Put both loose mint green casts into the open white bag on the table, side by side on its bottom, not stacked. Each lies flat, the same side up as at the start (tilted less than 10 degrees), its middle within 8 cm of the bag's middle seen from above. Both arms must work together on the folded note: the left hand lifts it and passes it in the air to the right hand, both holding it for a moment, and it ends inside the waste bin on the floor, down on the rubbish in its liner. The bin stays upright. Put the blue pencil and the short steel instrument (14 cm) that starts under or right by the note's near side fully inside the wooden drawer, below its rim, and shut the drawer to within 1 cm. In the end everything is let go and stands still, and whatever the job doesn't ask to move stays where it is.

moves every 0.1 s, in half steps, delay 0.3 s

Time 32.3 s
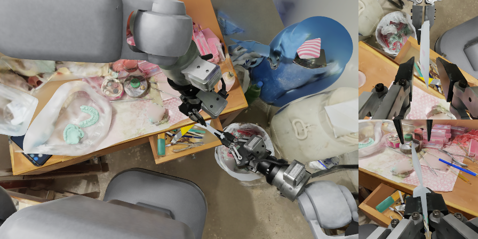C578 R525663277433546558566500576009e592605146 L520651281535588469435500424028e409553295

L489476510
L478452517
R527502492500502500492 L474470555502482502500
R556504483502506498492 L468504582503466504500
R593508476503510495492 L463544593503456506500
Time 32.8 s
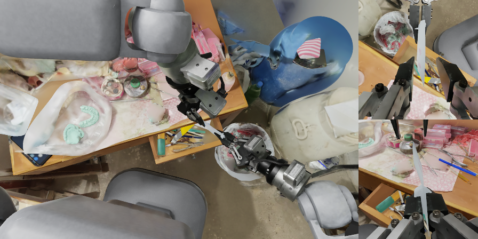C578 R525663277433546558566500576009e592605145 L519648282535588469434499425028e408553295

R610510467503512495492 L467564592503454506500e489492494
R622516467503514495492 L466578582501456508495e505488493
R620518468503514495492 L461576589503454510495
R617536472503514491492 L463574589501454508494
R613550475502514490492 L467576588501454508500e521504507
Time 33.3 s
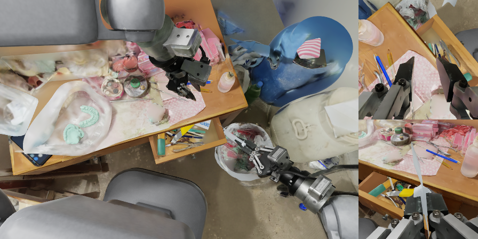C578 R543665271437546562569496572009e585606137 L512653302540590483463499407027e401552293

R594574480502512488492 L484586571501462506500e548502511
R579592486500512486492 L497594557503474506500
R554606496498510486492 L506584527501486504500
R539612504500508484492 L513566506
R523616507498506484492 L512532500e531506505
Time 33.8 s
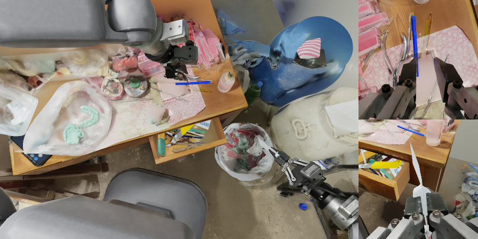C578 R571680265450550571576485564009e581607133 L507675324538592501502500400021e407554295

R519618507498506484492 L502510502e520492497
R518618509498504484492 L497500507
R517620507498504486492 L499500504
R517618507498506484492
R517620506495506483492e524546551
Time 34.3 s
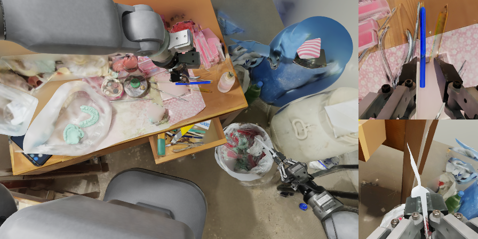C578 R580706267463556574577474559009e587610140 L509683325537593501504500400021e413558298

R513620508495506483492
R514618512496508484492
R510618515496510484492
R511616517495510483492
R507616517493512483492 Le508492497
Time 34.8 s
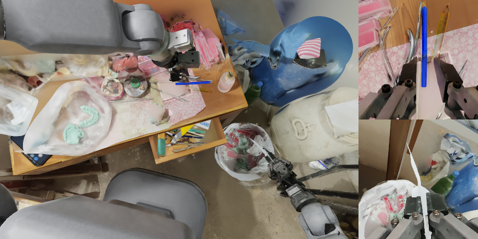C578 R586739269478564574574462555009e592623152 L508683325537593502504500400021e413558298

R504616516493512483492e442608517 Le508492497
R498616514491512483492e437604522
R498618512489516483492
R496616515489516481492
R494620513489514481492
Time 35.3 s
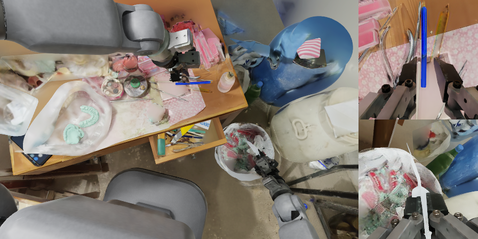C578 R588766271495571570571453552009e582646156 L509684325537593501504500400021e414557298

R492620511489514481492
R491620509487514482492
R491596507490510487492
R493570507493508491492
R500536502495506495537
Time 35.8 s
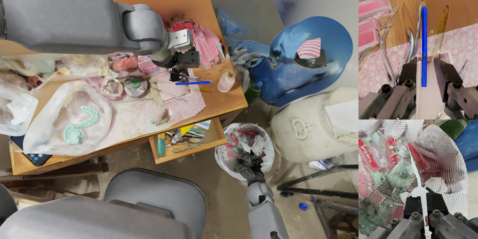C578 R589799273520577561567444549009e566668168 L508684325537593502504500400021e414557298

R496514503498502498537
R500502502500500500531
R498502500500500500513
hold
hold
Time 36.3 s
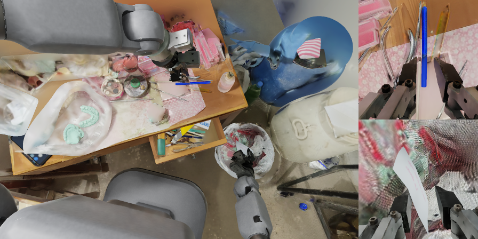C578 R589807274525578558566443548037e559675177 L508683325537593502504500400021e414557298

hold
hold
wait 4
R493476483 L477508495
R485454468 L454514491
R487420466505494507493 L433522484
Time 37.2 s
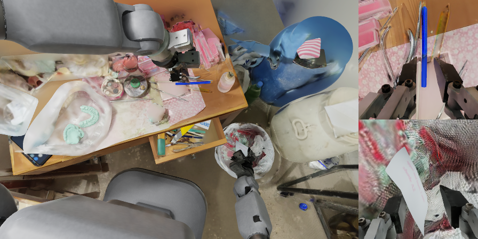C578 R588808274525578558566443548045e560675176 L509683325537593502504500400021e413557298

R490396473510490515493 L430524480
R506378489513488520484 L451530483
R508376501514484524487 L474534488
R515374506515482522480 L493530491
R515376504515484520486e551418460 L497526494
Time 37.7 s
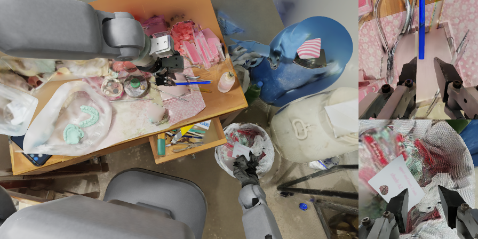C578 R585788269514576563570447548036e569662161 L495688323537593502504501400021e406557297

R512380502513484522483e541422465 L502514500
R513380504515484522489 L501506506
R517404504512488514486 L501502508
R510430498508490511492 L501502506
R502464498503494508500 L504502501
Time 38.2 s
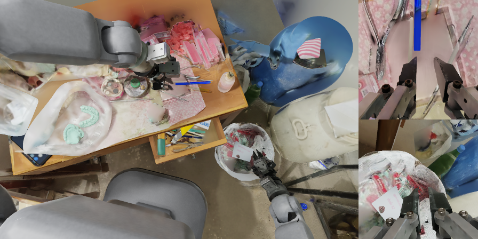C578 R586760271491568573573455551012e581645152 L495693322537593501504500400021e405560298

R506490497 L508502501
L514504500
L520502501
L522502501
L522502501
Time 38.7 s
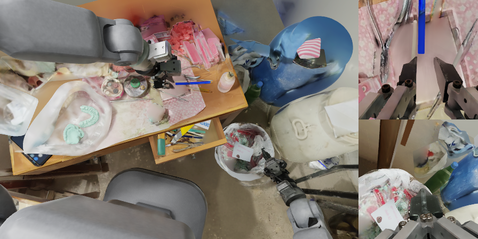C578 R588748272482563575573458553000e586636151 L496693323537593501504500400021e407560299

L512502500
hold
hold
hold
L516502500
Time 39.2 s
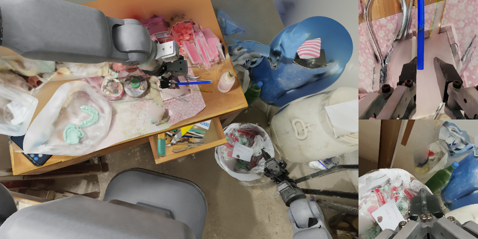C578 R588748271482563575573458553000e586636151 L500693323537593501503500400021e410561300

L534502499
L542504496
L500500500
L500500500500500500500
L491502505
L508500497
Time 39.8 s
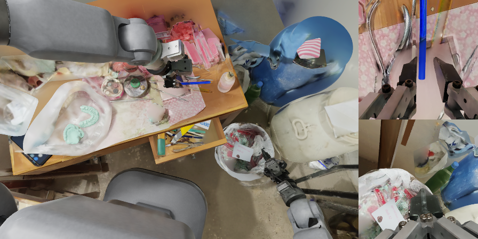C578 R588748271482563575573458553000e586636151 L504692323537593502504500400021e412561300

hold
hold
L514498498
L526494496
L530496497
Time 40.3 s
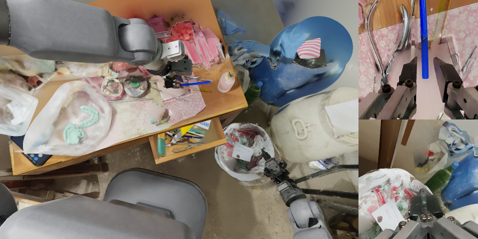C578 R588748271482563575573458553000e586636151 L504693323537593502505500400021e413561300

L525500502
L514506502
L508508501
L502506500500500500479e495512505
L502504498500500500479e493510505
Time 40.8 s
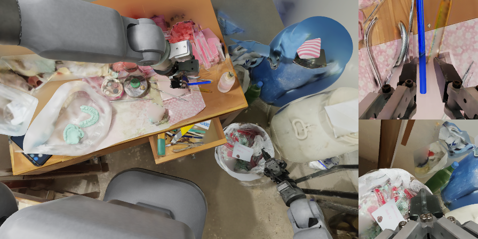C578 R588748271482563575573458553000e586636151 L509692323537593502505500400021e416562301

L500502498498500500488
L500502498498502500493
L498502500500500500493
L500502500500500500493
L499484496
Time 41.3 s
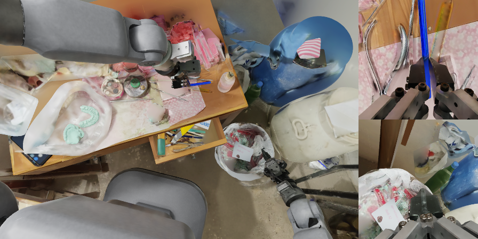C578 R588748271482563575573458553000e586636151 L510693323537593502505500400008e416564301

L499466496
L500440502
L502426502
L503436504
L502452502
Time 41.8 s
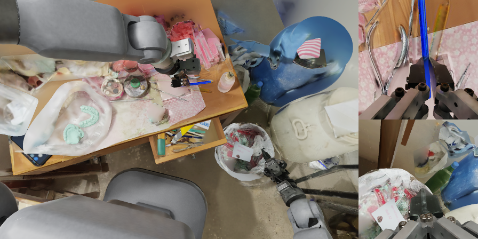C578 R588748271482563575573458553000e586636151 L509689323537593501505499400008e415561300

L500476500e504476487
L502490500e507484491
hold
hold
hold
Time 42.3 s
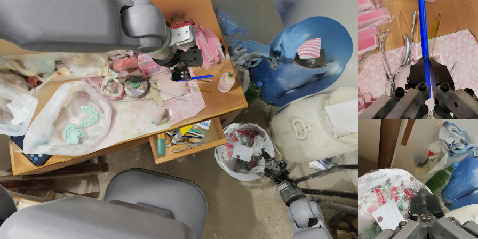C578 R588748271482563575573458553000e586636151 L509678323537593501504500400008e413554296

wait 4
L502502471502496500493
L503506443502492500493
L505508402502488500493
L505510384502486502493
L505512370502488502493e524478486
L505512372502486502493e535486491
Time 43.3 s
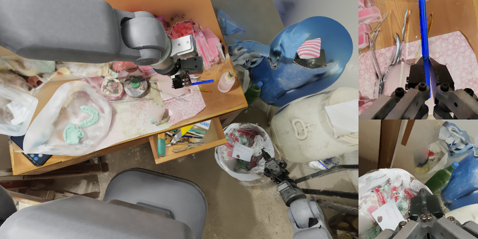C578 R588748271482563575573458553000e586636151 L510678316537593505510501401008e414552295

L501520376502488502493
L506528378502488502493
L501558411500492502493e546564537
L501580441500498500493e532600554
L499596470
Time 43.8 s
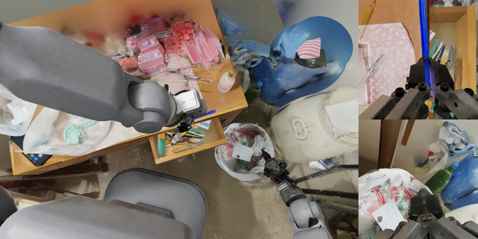C578 R588748271482563575573458553000e586636151 L512682288535593514526505404008e421551294

L497600482
L496592503e507604535
L496582503e493610533
L500560498
L500542498
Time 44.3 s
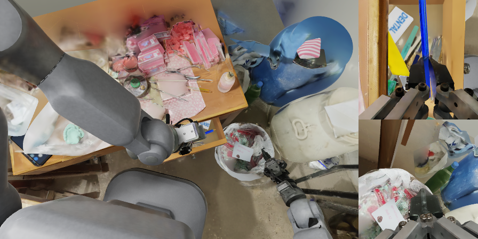C578 R588748271482563575573458553000e586636151 L512704278535592516528506404008e431571303

L503520504500500500514e485542510
L499508504500500502511e481532509
L502500502500498500509
hold
hold
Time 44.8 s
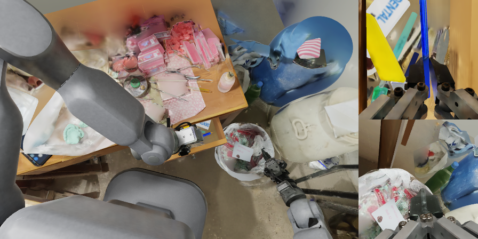C578 R588748271482563575573458553000e586636151 L512714277534593515528505404012e429585307

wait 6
L500472502
L500442502
L502406502e449466498
L500386498e441458495
L499380504500506498500
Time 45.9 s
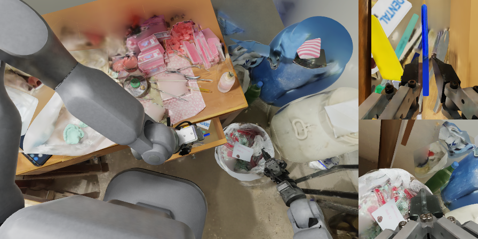C578 R588748271482563575573458553000e586636151 L512708278534593515529505405018e425583307

L493382517500514498500
L472424557500528498500
L455464588498542498500e394452468
L435498605496544503500e412460467
L429506618498546502500
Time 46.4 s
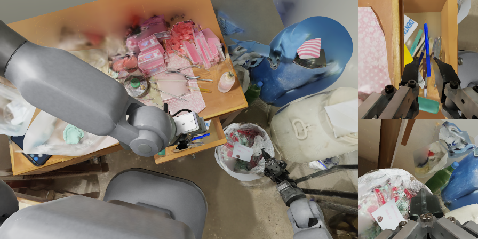C578 R588748271482563575573458553000e586636151 L510684281536593511521504402018e411571304

L425514621497544505500
L429514620496544503500e498466484
L446508599498534502500e519464489
L456506582503522504500
L480502541500510502500
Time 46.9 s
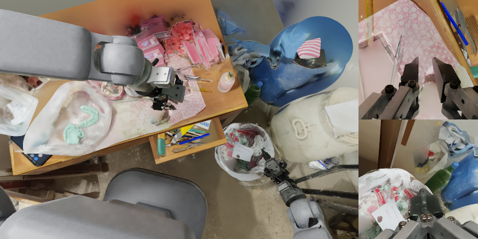C578 R588748271482563575573458553000e586636151 L497683303537592491476500403018e393566298

L492502515
hold
hold
hold
L505520493
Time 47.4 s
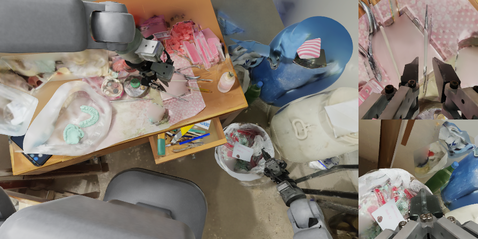C578 R588748271482563575573458553000e586636151 L490684316534593486463500407018e396563298

L513538490
L513544490
L511538492
L508528497
L506520497
L502508500500498500482
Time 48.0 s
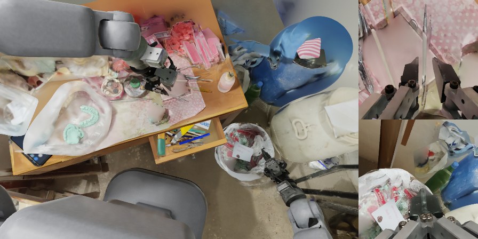C578 R588748271482563575573458553000e586636151 L493691314534593486463500407018e399566300

L500506500500498500482
L498506498500500500489
L498504498
L498504498
L498504498
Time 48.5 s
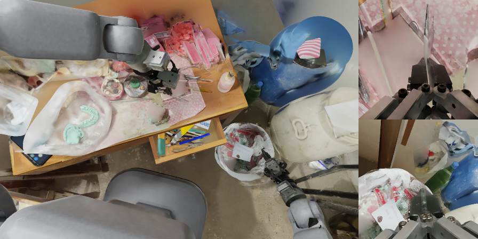C578 R588748271482563575573458553000e586636151 L494693314535593486463500407005e400567301

L498486498
L498468498
L500440500
L502424502
L505434503
L503452504
L500476500
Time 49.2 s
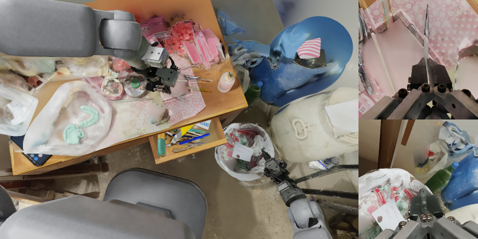C578 R588748271482563575573458553000e586636151 L493686314534593485463499407004e398564299

L502488500
L502496498
L502496500
L502496500
L502496500
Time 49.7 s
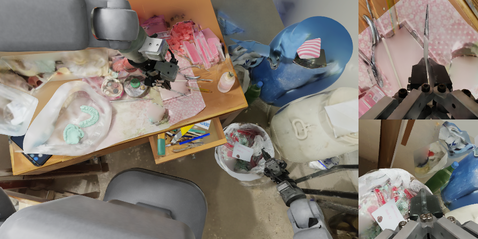C578 R588748271482563575573458553000e586636150 L493679314535593486463500407005e396560296

L500496500
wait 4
R475484496501502506500 L515502480502488500496
R452468489502504512500 L530504457504476501496
R420452482505504519500 L545508422506466501496
R405442476506504523500 L554510405508458499496e546476499
R397436473506504525500 L558514386508458499496e581468498
R395434475506504527500 L551512397510456502496
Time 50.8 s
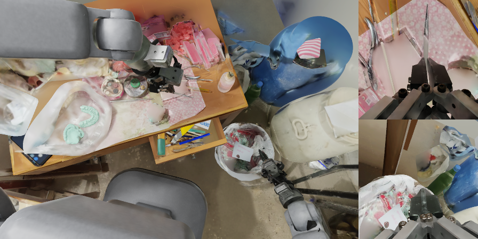C578 R582744270480561576577462551000e585633148 L498679310536593494478503403005e398559296

R395436475506504527500 L550524401509460503496
R397436475506504525500e465480453 L551538407508464501496
R397436473506506525500e460482451 L533564436504478499496
R399434475506506527500 L519582463500490500496e558594536
R399434475506506527500 L502594490500494502496e526612541
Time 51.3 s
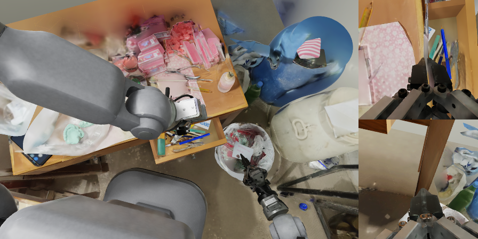C578 R557728265470551580586478546000e581625139 L512683287534592518521511403005e417558298

R401434477506506525500 L503596491
R418448480503504522500 L497586496
R437462485503504518500 L496576501e497592521
R469480493502502510500e479500483 L498554502e481590519
R487492496 L498542498
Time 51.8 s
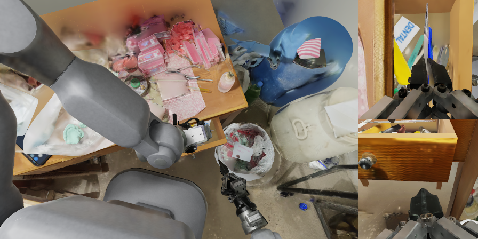C578 R531711259463539585591497541000e573620129 L516705280533592521528512405005e431579305

L504520499498498498514
L500508502500498500510e492520503
L500502502500500500508e492514503
hold
hold
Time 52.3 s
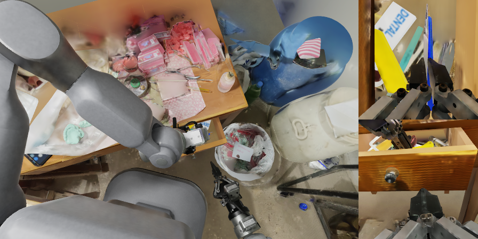C578 R527708258462537585591500540000e570620126 L515713280532592521528512405009e431591307

hold
hold
hold
hold
hold
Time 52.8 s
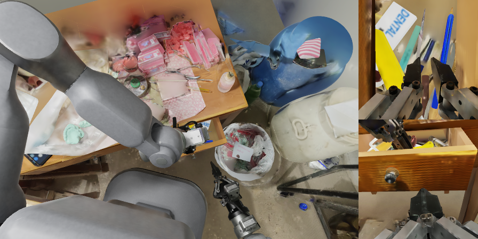C578 R527708258462537585592500540000e570620126 L515713280533592521528512405014e429592308

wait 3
L500472500
L500444500
L504406501e462466500
L502388500e457452496
R495500519 L500378502502500498506
R489500536 L495378507504502497506
R485496551 L471388523502502498528
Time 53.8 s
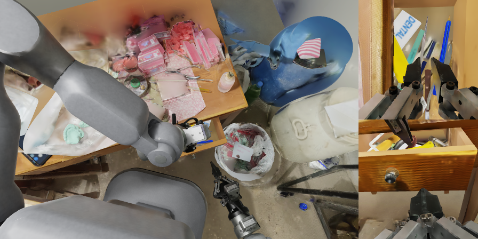C578 R527708258462537585592500540000e570620127 L515701281531593521529512405014e424586307

R484496553 L451400534502502498525
R483494559 L436414544502500500540e401404450
R479494564 L428424545502500500535e399402436
R480492568 L436442546504500501540
R478492568 L452460530502500500526
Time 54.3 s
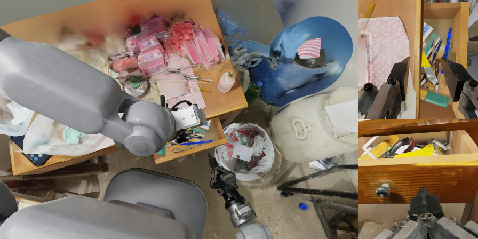C578 R525709267463538585592501540000e570628130 L508674285532592520528511405043e407569302

R480492568 L475480510500500500514e478454465
R480492568 L490494502e509442466
R483492559e484556531 L494498503
R487492548e484546525 L496500503
R489494536 Le519460477
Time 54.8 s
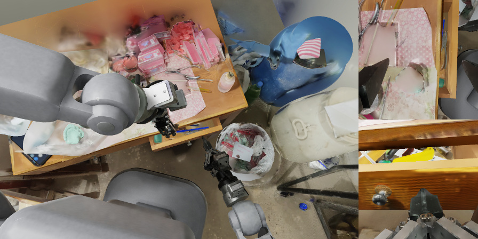C578 R520709282463538585592501540000e570641137 L497663293533592521529511405087e391554292

R492494529 Le525448468
R495496519 L497498505
R498496510
R501498504
hold
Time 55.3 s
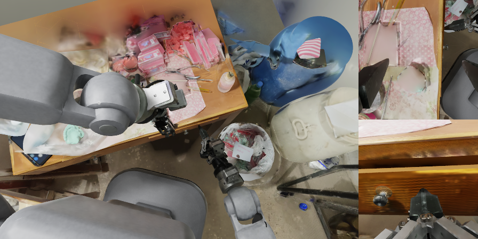C578 R517709291462537585592501540000e567650143 L496662293532592522529512405088e395546287

hold
hold
hold
hold
hold
